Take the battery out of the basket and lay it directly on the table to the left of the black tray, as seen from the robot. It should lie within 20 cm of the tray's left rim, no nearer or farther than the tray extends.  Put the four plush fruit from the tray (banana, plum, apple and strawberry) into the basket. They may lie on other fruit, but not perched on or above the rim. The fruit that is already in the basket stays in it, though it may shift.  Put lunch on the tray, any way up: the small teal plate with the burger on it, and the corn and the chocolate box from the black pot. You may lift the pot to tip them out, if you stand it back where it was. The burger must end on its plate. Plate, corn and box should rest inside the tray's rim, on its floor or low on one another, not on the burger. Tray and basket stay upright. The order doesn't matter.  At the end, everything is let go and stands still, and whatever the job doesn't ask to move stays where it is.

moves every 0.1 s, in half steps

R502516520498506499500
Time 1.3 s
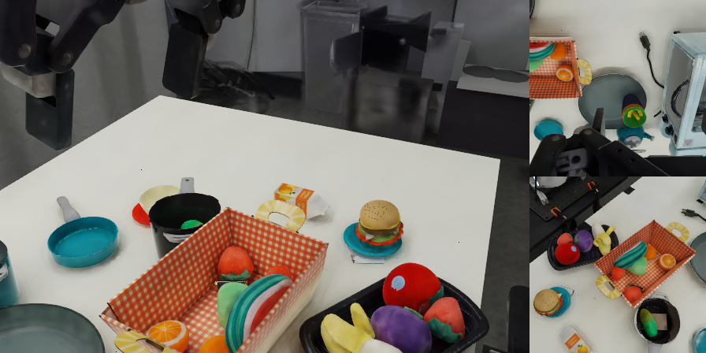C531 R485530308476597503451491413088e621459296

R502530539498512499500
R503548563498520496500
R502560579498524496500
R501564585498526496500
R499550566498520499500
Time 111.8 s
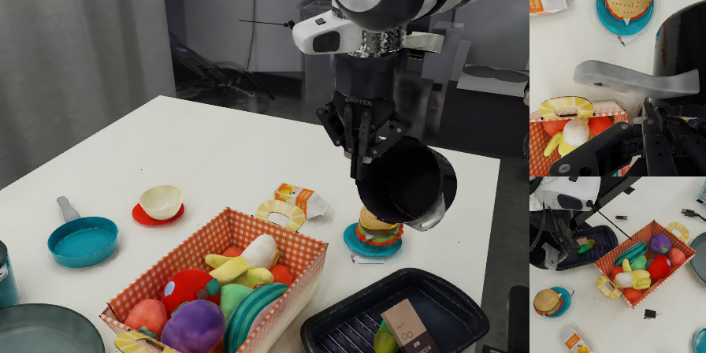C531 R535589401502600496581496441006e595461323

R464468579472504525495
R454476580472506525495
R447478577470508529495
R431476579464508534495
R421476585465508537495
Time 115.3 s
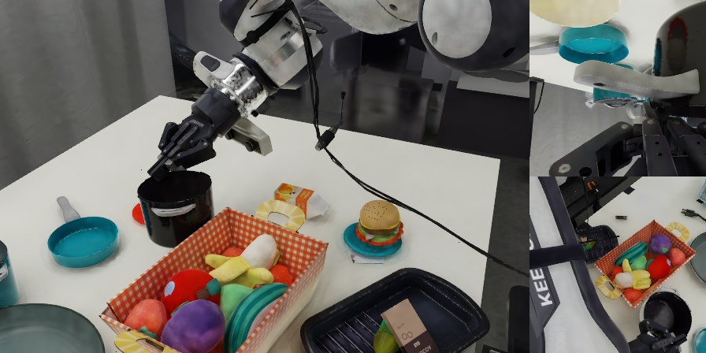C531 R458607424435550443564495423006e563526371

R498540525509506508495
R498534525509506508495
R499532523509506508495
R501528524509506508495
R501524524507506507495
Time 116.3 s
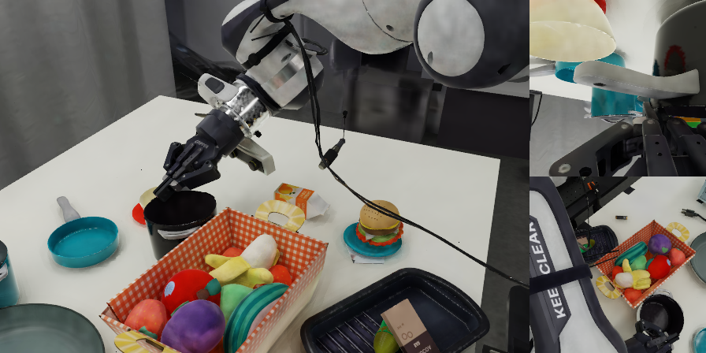C531 R459615423435551443564496423006e563530371

R503514521507506507495
R503510521507506507495
R502506523507506507495
R502504523507506507495
R502504523507506507495
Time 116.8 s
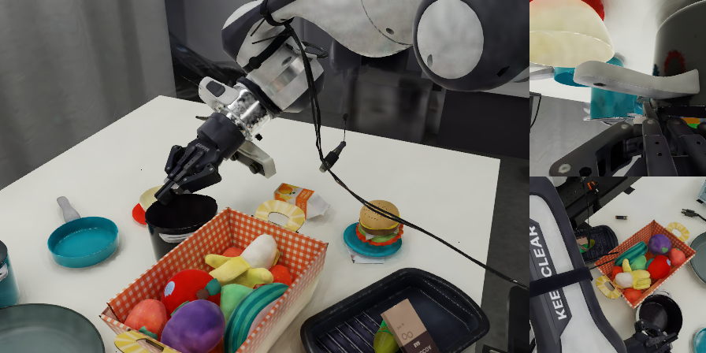C531 R459616423435551443564496423006e563530372

R502504523507506507495
R503502518506506506495
R503502511502504504495
hold
hold
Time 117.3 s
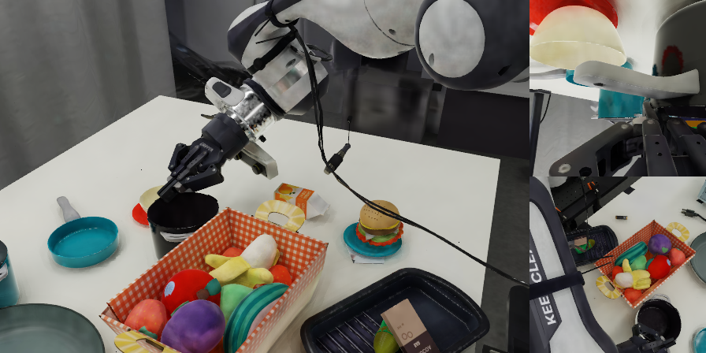C531 R460617426432550447562500421006e564530372

R499496497
R499496497
R499496497
hold
hold
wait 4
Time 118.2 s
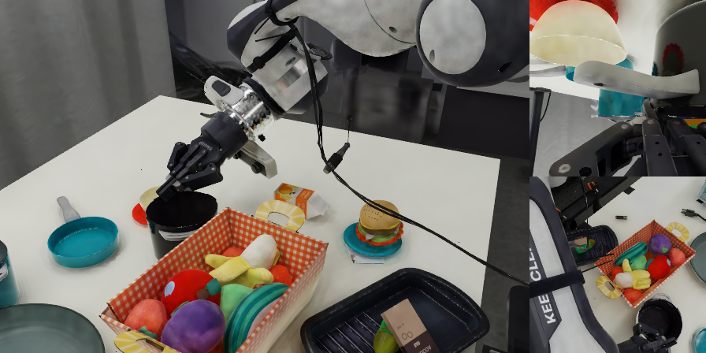C531 R459617426432550447562500421006e564530372

hold
hold
R500502500501500498531
R500502500501500498531
R500502500501500498529
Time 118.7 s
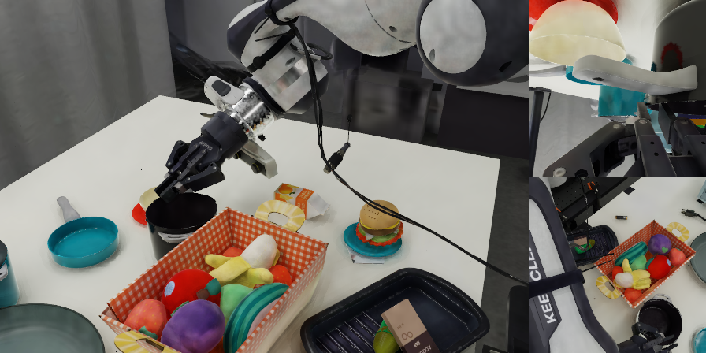C531 R459616426432550447562500421021e564529372

R500504500501500498520
R501504498501500498511
R503504499
R503504499
hold
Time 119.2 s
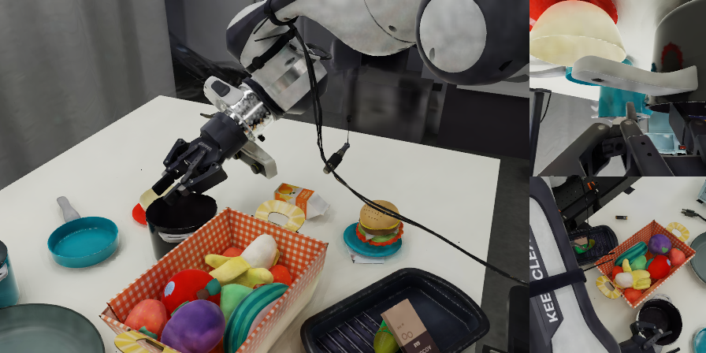C531 R459617426432550447561500421036e564528372

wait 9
R508480505
R516458512
R539424517504500493500
R559396518509500486500
R579400502510500480500
R592412482509500478500
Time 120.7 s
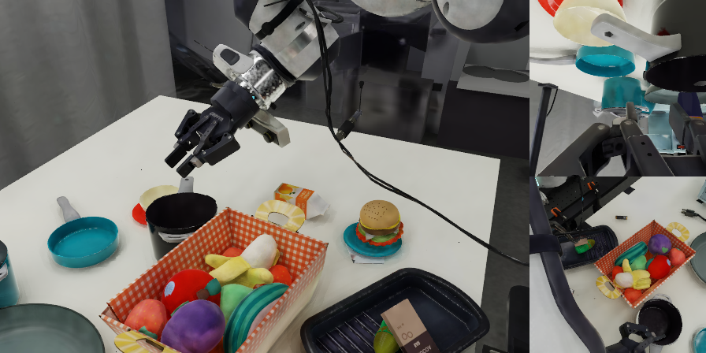C531 R466604431434557451561503421036e566517369

R594432463509502475500
R595462446509502475500
R594482437510504476500
R595492432512502477500
R568498444510502485500
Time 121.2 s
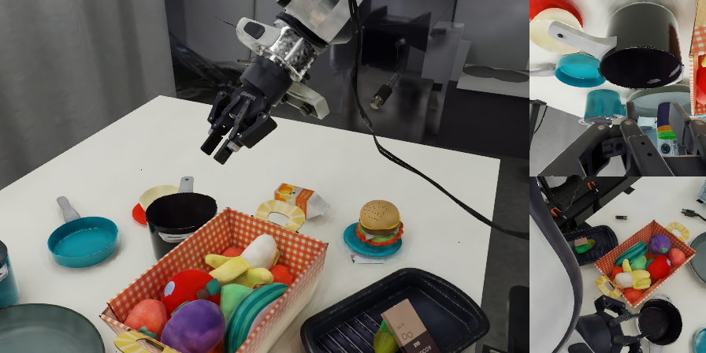C531 R483598425443569456561499420036e569495360

R568500444511500486500
R570502445512500484500
R579506441514500481500
R558502454511500486500
R559500452511500486500
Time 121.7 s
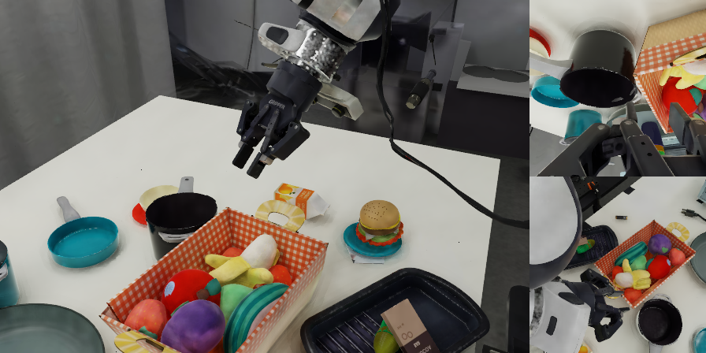C531 R496599416450577461560498420036e573483351

R563500452514500485500
R575504448515500484500
R556500460513500487500
R557496458513500487500
R560496457514500485500
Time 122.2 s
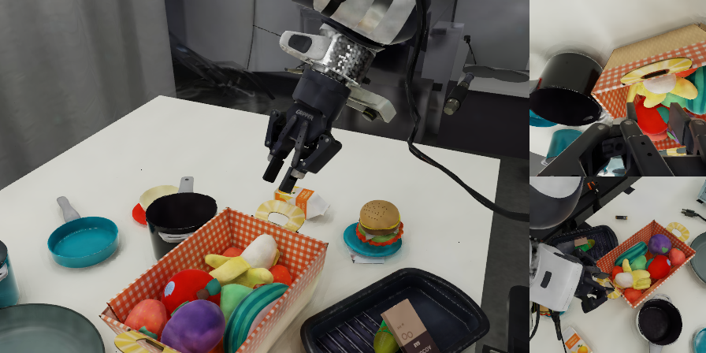C531 R508601408458584467559498420036e578474343

R570500452515500484500
R551496464511500486500
R552494462511502486500
R557494462512504484500
R566496459514506481500
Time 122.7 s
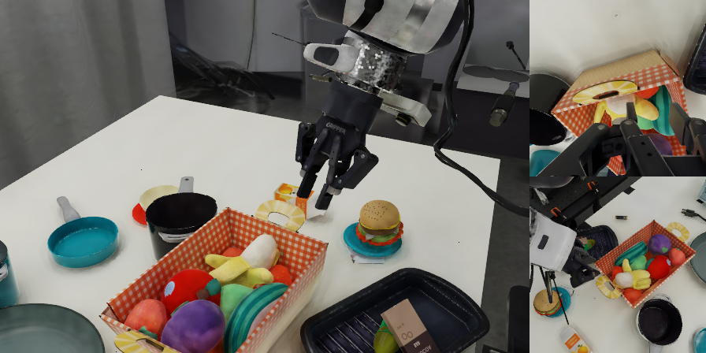C531 R521603399466590473561499421036e584468335

R548492469511506486500
R549490467511506486500
R554490468514506485500
R565492465516506482500
R545490474513506487500
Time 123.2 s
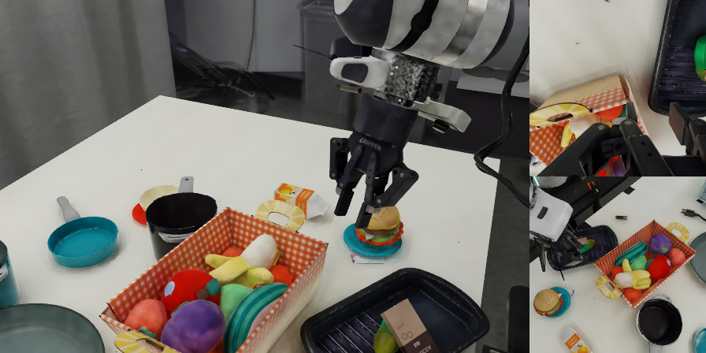C531 R534604391476595480561498420036e591463327

R547488470513506487500
R551490471514508485500
R562494468516508482500
R544490478513508487500
R544494478515508488500
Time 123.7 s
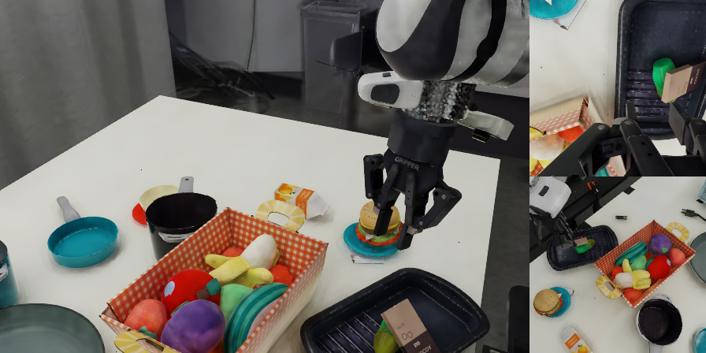C531 R546606383485598486560497420036e599460321

R547498478516508486500
R556506474518508483500
R540502485515508488500
R531512491515508491500
R522518502515508491500
